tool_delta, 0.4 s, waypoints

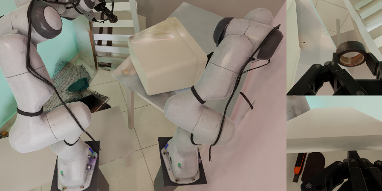R 345 739 760, -98 14 -13, -14 -99 0, 2. L -167 663 1065, 45 82 36, -63 0 78, 53. Camera 916, 3 81 58, 100 -4 0

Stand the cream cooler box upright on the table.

R453536470502501497532 L500500500500500499460
